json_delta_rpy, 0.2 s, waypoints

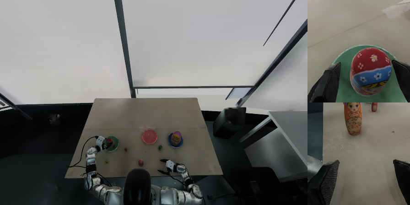R 207 -116 41, 26 93 -27, 96 -27 -2, 68. L 377 293 111, 76 -43 -49, -48 -88 2, 63. Camera -46 -45 1077, 65 -2 -76, -1 -100 2

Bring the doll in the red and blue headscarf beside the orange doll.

{"left": {"position": {"x": 6.6, "y": -5.6, "z": -11.1}, "rotation": {"roll": 0.5, "pitch": 0.6, "yaw": -0.2}, "grip": 0.79}}
